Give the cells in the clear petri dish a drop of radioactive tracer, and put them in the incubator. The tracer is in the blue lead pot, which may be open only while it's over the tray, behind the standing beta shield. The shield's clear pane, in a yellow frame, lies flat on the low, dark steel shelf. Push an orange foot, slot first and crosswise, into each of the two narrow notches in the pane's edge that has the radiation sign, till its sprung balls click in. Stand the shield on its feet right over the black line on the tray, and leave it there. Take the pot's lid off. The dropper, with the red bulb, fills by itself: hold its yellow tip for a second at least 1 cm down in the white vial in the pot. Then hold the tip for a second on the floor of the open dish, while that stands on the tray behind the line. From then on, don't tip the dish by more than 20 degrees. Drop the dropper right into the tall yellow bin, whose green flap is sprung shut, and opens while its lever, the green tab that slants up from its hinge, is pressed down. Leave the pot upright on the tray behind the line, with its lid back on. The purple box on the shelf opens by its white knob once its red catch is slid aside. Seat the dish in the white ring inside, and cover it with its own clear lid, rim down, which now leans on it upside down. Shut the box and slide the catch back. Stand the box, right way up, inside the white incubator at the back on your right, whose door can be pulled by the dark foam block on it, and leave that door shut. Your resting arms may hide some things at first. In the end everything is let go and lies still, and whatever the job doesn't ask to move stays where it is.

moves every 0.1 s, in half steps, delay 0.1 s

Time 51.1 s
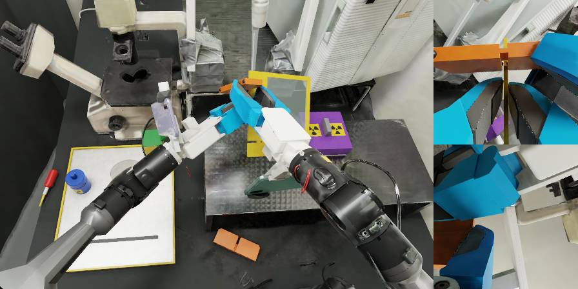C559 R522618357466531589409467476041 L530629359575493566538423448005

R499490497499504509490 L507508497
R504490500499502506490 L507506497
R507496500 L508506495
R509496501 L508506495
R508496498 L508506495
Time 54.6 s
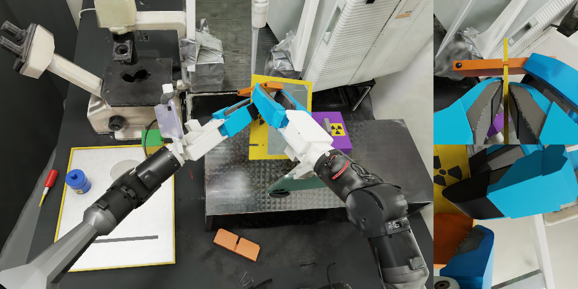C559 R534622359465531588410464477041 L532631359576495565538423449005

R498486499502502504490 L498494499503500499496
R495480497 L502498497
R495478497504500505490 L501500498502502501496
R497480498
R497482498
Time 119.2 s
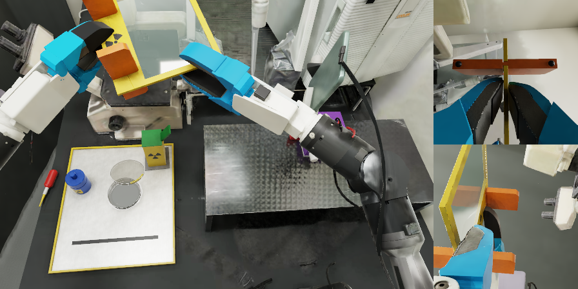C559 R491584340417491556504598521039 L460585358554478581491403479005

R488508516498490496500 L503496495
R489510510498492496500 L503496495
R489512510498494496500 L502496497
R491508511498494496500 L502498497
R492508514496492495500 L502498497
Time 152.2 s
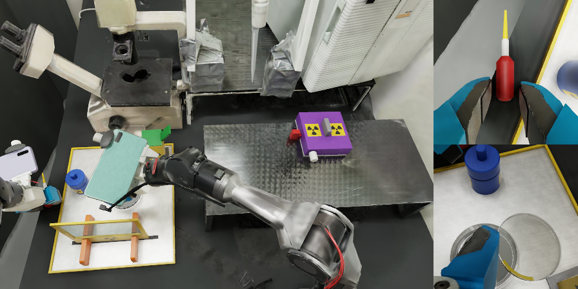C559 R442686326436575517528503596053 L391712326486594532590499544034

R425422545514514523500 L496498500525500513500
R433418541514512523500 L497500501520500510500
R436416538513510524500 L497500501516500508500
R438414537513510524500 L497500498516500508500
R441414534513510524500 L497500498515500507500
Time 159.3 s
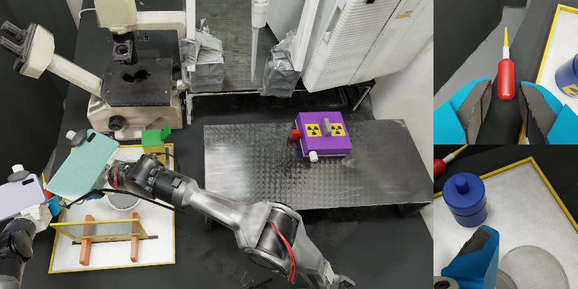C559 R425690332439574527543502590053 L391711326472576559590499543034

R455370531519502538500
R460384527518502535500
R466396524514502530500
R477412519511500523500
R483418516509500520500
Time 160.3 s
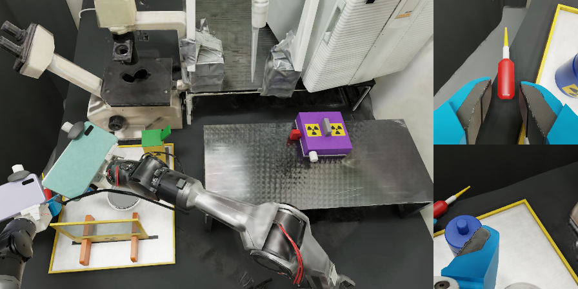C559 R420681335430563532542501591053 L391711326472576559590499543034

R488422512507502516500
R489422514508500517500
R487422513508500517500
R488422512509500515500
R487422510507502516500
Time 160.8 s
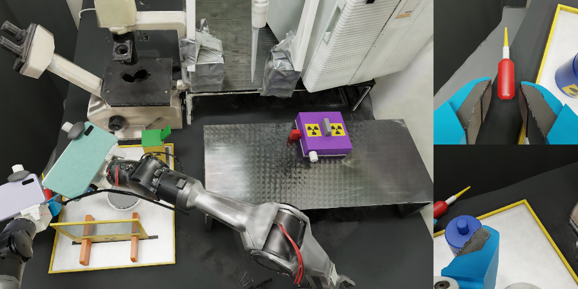C559 R420681335430563532542501591053 L391711326472576559590499543034

R488422512507502516500
R500500500500500500500
hold
R499490502
R494474506501500506500
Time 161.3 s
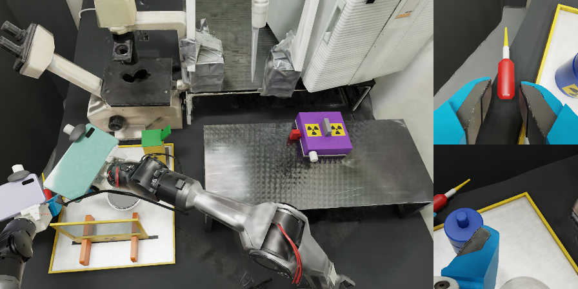C559 R421685334432566531542501591053 L391711326472576559590499543034

R490456508504500509500
R488446509505500510500
R487446510506502513500
R487446510506502513500
R487444510506502513500
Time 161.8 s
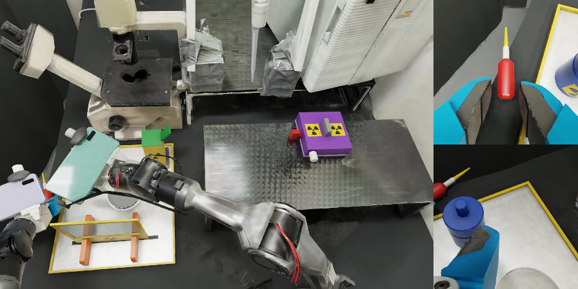C559 R422688334433568530542501591053 L391711326472576559590499543034

R484440511506500513500
R484438511506500513500
R482436510506500513500
R481422516508500517500
R479408520509502520500
R476400520511502521500
R475392522511502523500
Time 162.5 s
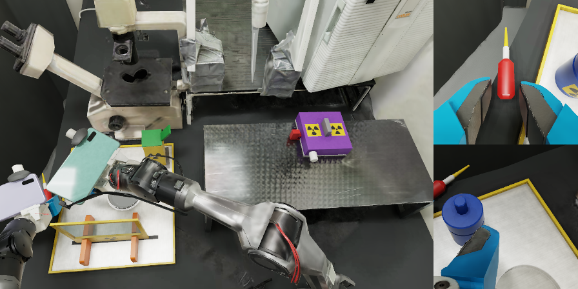C559 R422688334433568531542501591053 L391711326472576559590499543034

R476398520510502522500
R479404520511502521500
R480408518509500520500
R481410516509500520500
R481410516510500518500
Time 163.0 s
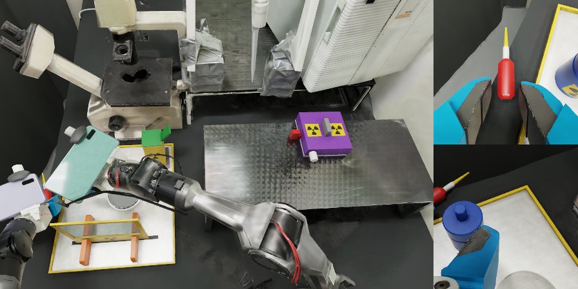C559 R421686334432567531542501591053 L391711326472576559590499543034

R481412516509502520500
R481412516507502519500
R482412515507502519500
R482414515508502517500
R483418516508502517500
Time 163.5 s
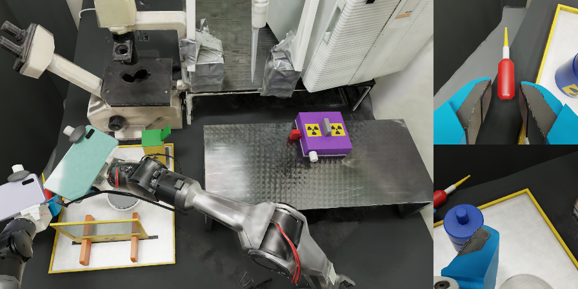C559 R420685334432566531542501591053 L391711326472576559590499543034

R483418516508502517500
R486420515508500517500
R486420515508500517500
R484420514508500517500
R484420514508502517500
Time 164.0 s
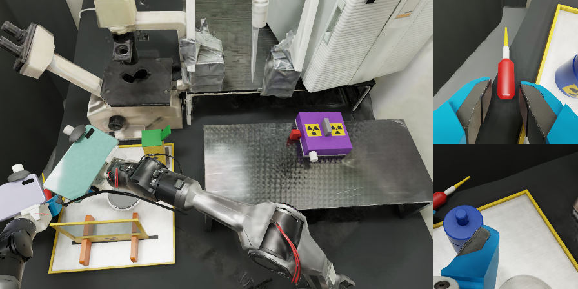C559 R420685334431566531542501591053 L391711326472576559590499543034

R484420514508502517500
R484420514507502516500
R486420515508502517500
R486420515508500517500
R486422515508500517500
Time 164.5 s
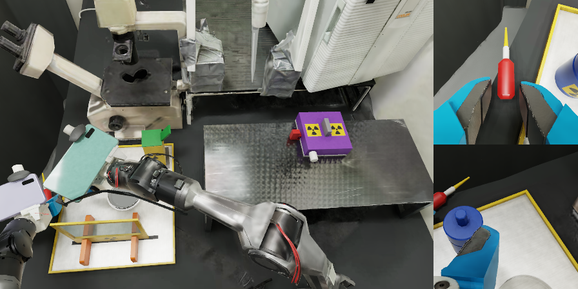C559 R420685335431566531543501590053 L391711326472576559590499543034

R484422514508500517500
R500500500500500500500
hold
R499490502
R494474506501500506500
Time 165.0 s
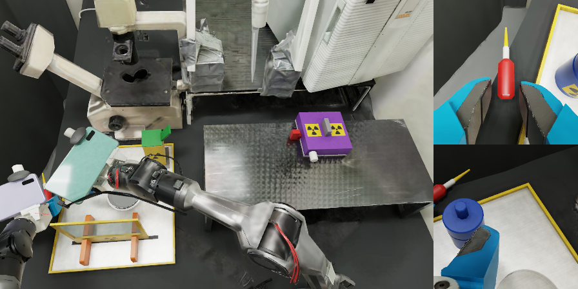C559 R421689334433568530542501591053 L391711326472576559590499543034

R489456510504500509500
R488448512505500510500
R487446510507500511500
R487446510506502513500
R485446512504502512500 L500478500
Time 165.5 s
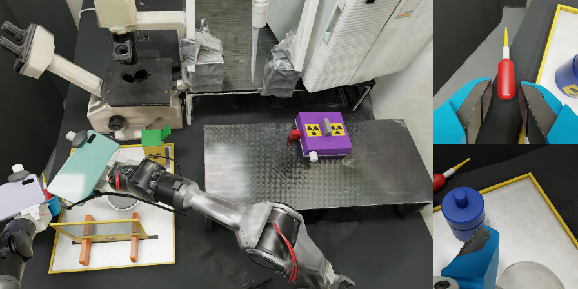C559 R422691333435570529542501591053 L391711326472576559590499543034

R484444514506502513500 L500454500
R483440516506500513500 L499448502492504490500
R484440514506500513500 L499450502486508480500
R483440513506500513500 L501466503482514472500
R483440513506502513500 L510486504478516468500
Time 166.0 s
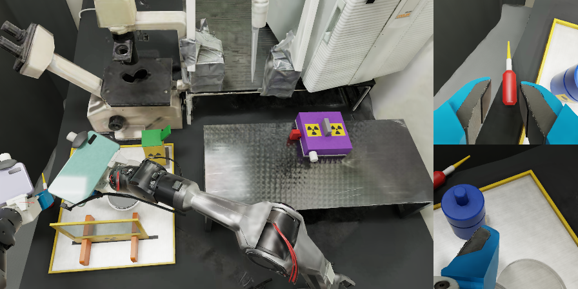C559 R423692333435570529542501591053 L389703327475578557591498542034

R483440513506502513500 L516498501477516469506
R483440513506502513500 L518500497479514473506
R484440514506500513500 L519500495485512479500
R484440514506500513500 L518500494491508485500
R483440513506500513500 L517502496497466467500
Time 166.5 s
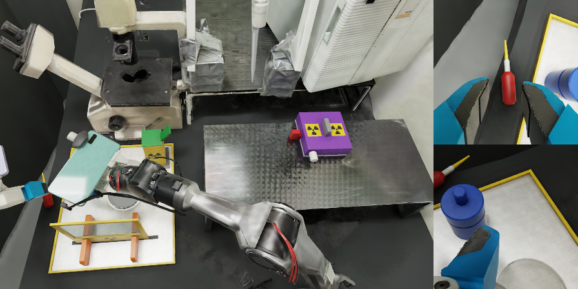C559 R423692333435570529542501591053 L387701328494588547592487536039

R483440513506500513500 L517500496501424449500
R483440513506502513500 L515500498503390434500
R483440513506502513500 L512500496504378429500
R483440513506502513500 L510502495504376429500
R484440514506500513500 L510502495504376429500
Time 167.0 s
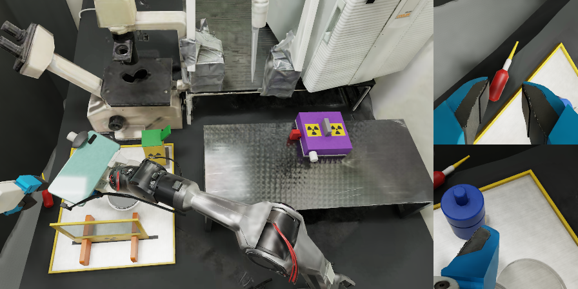C559 R423692333435570529542501591053 L388700329498589546557463573039

R484440514506500513500 L511502493504376429500
R484440514506500513500 L509498494504376432500
R483440513506500513500 L510498492504376432500
R483440513506500513500 L511498490504376429500
R482440510506502513500 L514498492504376429500
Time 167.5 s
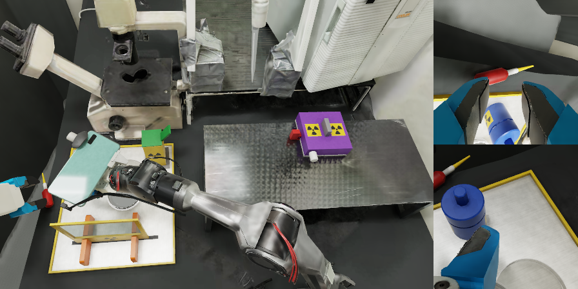C559 R423692333435570529542501591053 L387701329497589546462456582039

R482440510506502513500 L514498492504374429500
R483440513506502513500 L514496492504374429500
R484440514506500513500 L516496493505376430500
R483440513506500513500 L517504492510418452500
R483440513506500513500 L518510494517458473500
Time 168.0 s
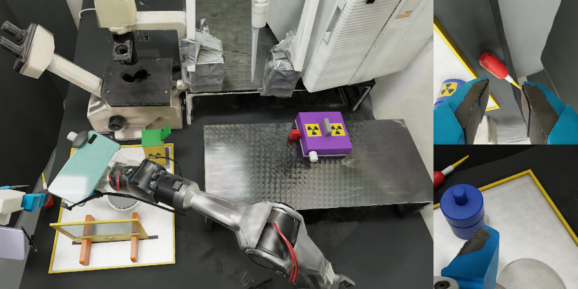C559 R423692333435570529542501591053 L387702328497589546401492508039

R483440513506500513500 L514516499524486491500
R483440513506500513500 L506516506532494498500
R483440513506500513500 L502514508529498502500
R481440512506500513500 L502512508524500503500
R481440512506502513500 L501502510517500503500
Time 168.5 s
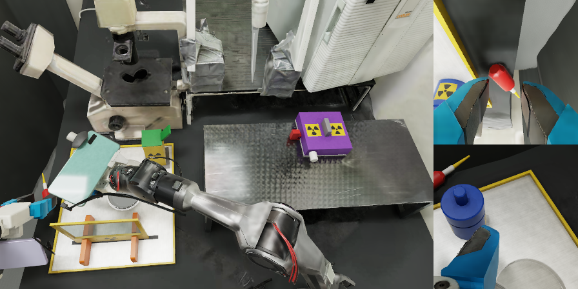C559 R423692333435570529542501591053 L389708326497582557400501494040

R481440512506502513500 L502502508511500502500
R483440513506502513500 L504504505509500501500
R483440513506500513500 L505506503507498500500
R483440513506500513500 L505510503506500499500
R483440513506500513500 L505510503
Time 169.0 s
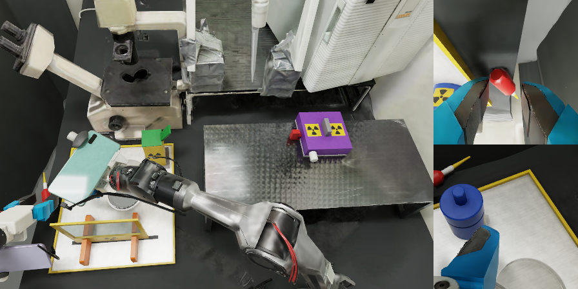C559 R423692333435570530542501591053 L389710327496578562400499495040

R483440513506500513500 L505512503506500499500
R481440512506500513500 L506510501
R481440512506500513500 L509506501
R483440513506500513500 L508502502
R483440513506502513500 L508502502
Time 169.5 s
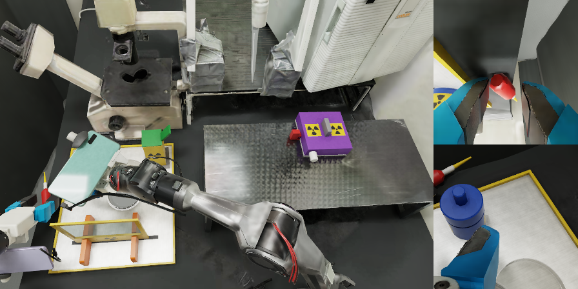C559 R423692333435570530542501591053 L389712328496577564400498495040

R483440513506502513500 L509500501
R483440513506502513500 L509502501
R483440513506500513500 L509502501
R483440513506500513500 L509500501
R483440513506500513500 L509502501
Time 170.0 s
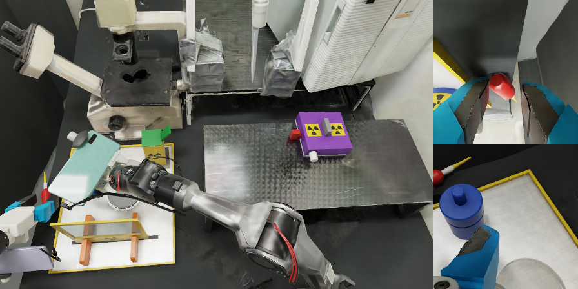C559 R423692333435570530542501591053 L388712328495577564400498495040

R483440513506500513500 L509500501
R482440510506500513500 L509500501
R482440510506500513500 L509502501
R481440512506500513500 L509502501
R483440513506502513500 L509500501
R483440513506502513500 L509502501
R483440513505502515500 L512502500500500496495
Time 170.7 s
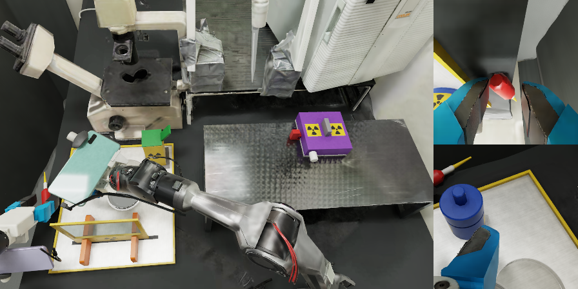C559 R423692333435570530542501591053 L388712328495577564400498495040

R483440513506500513500 L515502502500500496495
R481440512506500513500 L518502502500500496491
R483440513506500513500 L519502500500498496493
R483440513506500513500 L518502502500500496488
R483440513506500513500 L516502501502500497488
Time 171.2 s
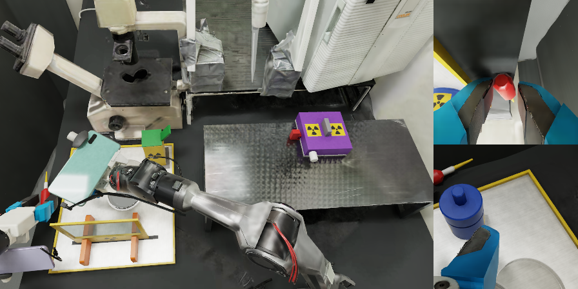C559 R423692333435570530542501591053 L389712328495577564400499494027

R482440510506500513500 L514502499501500498488
R482440510506500513500 L514502499501500498488
R481440512506500513500 L514500499501502498494
R483440513506502513500 L514500499499502497494
R483440513506502513500 L514500499499502497494
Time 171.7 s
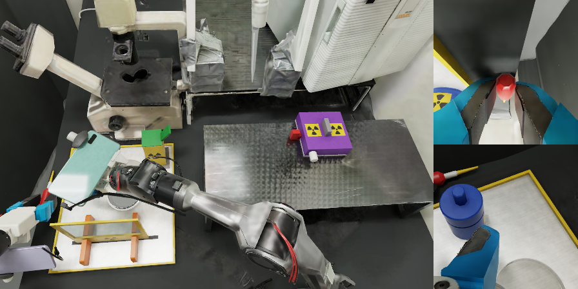C559 R423692333435570530542501591053 L389712328495576564400499493021

R483440513505502515500 L514500499499502497504
R483440513506500513500 L514500499
R481440512506500513500 L514500499
R483440513506500513500 L514500499
R483440513506500513500 L514500499
R483440513506500513500 L514500499
R482440510506500513500 L514500499
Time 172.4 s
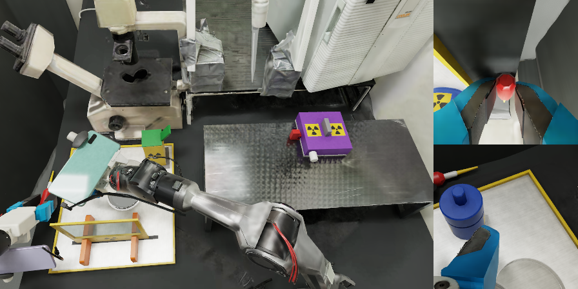C559 R423692333435570530542501591053 L389712328495577564400499493021

R482440510506500513500 L512500500
R484444511506500513500 L510500499
R484444511504500512500 L510500499
R485444509504500512500 L510500499
R483446508504502512500 L510500499
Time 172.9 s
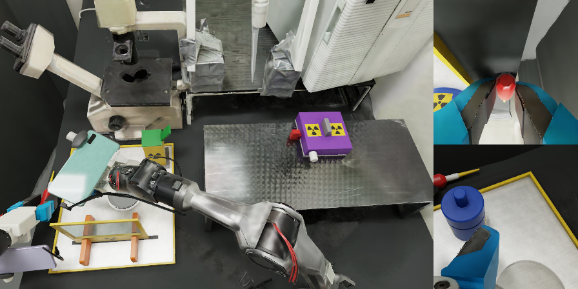C559 R422691333435570529542501591053 L389712328495577564400499494021

R488450509505502510500 L510500499
R487452510505502510500 L510500499
R488450512505500510500 L507500500
R488450512505500510500 L504500500
R488450512505500510500
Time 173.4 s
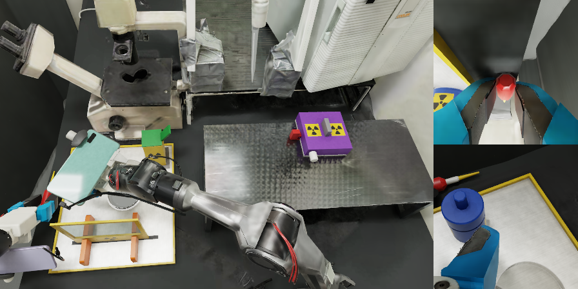C559 R422691333434569530542501591053 L390712328495577564400499494021

R487450510505500510500
R488450509505500510500
R488452509505500510500
R488452509505502510500
R488452509505502510500
R485430509504502512500
R484408511505500510500
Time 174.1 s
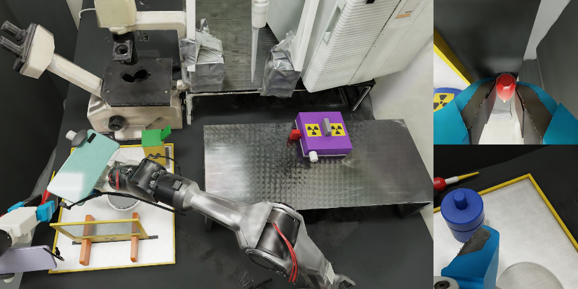C559 R422690334434569530542501591053 L390712328495577564400499494021

R476390516506500513500
R469386521506500513500
R455416527507502516485
R446446530507502516485
R449474530507502516485
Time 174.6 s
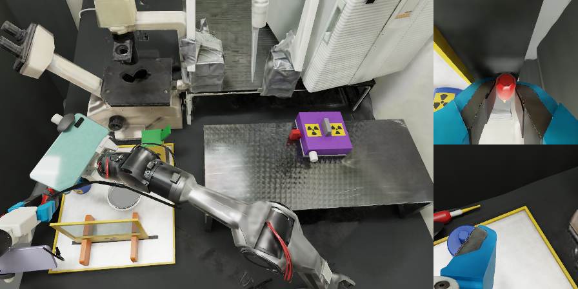C559 R416677336431565531542501591043 L390712328496577564400499494021

R454488528508502514491
R468478522508502514500
R474472519508502514500
R479468515508502514500
R483470513506500513500
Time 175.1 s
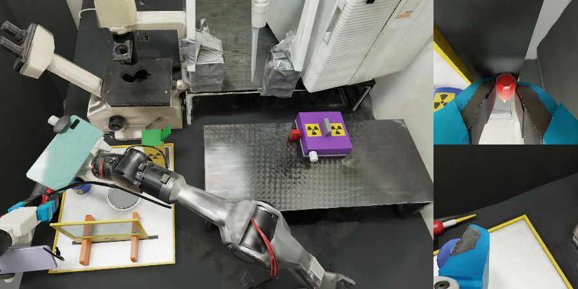C559 R411682339429563532543501591031 L390712328496577564400500494021

R488480509504500509500
R490484508505500508500
R490484508505500508500
R490480508504500509500
R489478510504500509500
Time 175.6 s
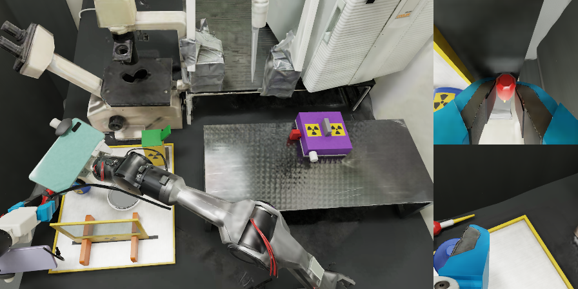C559 R410685340429562533542501591031 L390712328496577564400500494021

R489478507504502509500
R489480507504502509500
R490476508504502509500
R489472510505500508500
R489468510505500508500
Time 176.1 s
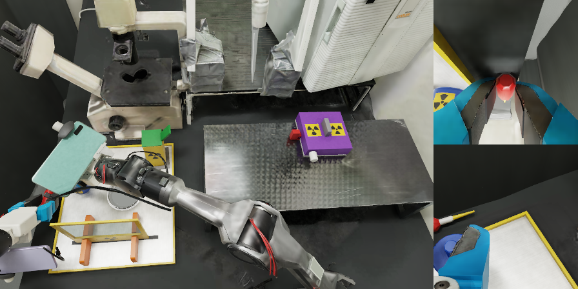C559 R410688339429562533543502590031 L390712328496577564400500494021

R489464510505500508500
R489460510505500510500
R489456510505500510500
R489456510505500510500
R490456508504502509500
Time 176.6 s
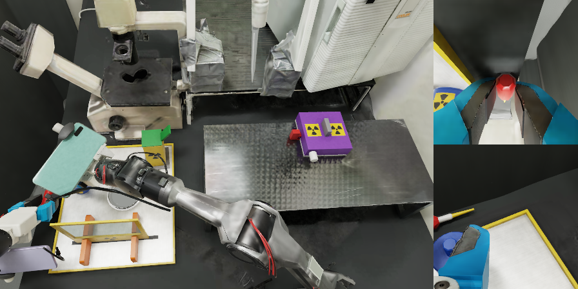C559 R410689339429562532542501591031 L390712328496577564400500494021

R490456508504502509500
R490456508504502509500
R492456509505500510500
R492456509506500509500
R492456509506500509500
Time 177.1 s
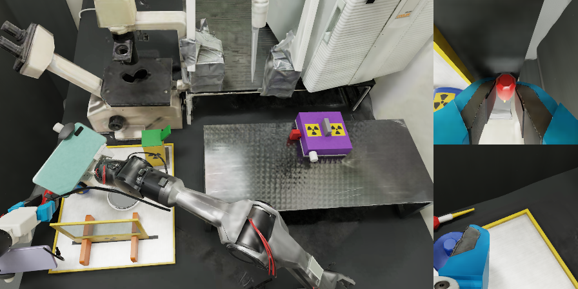C559 R410689339429562532543502590031 L390712328496577564400500494021

R490454508505500510500
R491456511504502509500
R491454511504502509500
R490454508505500510500
R490454508505500510500
R500500500500500500500
hold
R499496502
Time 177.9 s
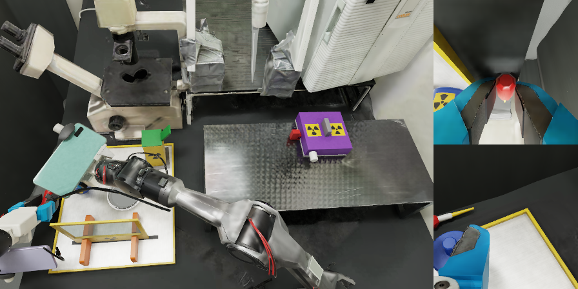C559 R410689340429562532542501591031 L390712328496577564400500494021

R498486503
R495476504
R495472504503500507500
R495472504503500507500
R494472506503500507500
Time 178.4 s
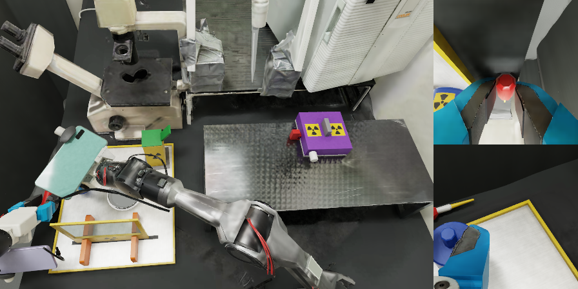C559 R411693339430564532542501591031 L390712328496577564400500494021

R494468506503500507500
R494468506503500507500
R494468506503500507500 L499476502
R494468506503500507500 L498452503
R492468505503500507500 L495422509503498502500
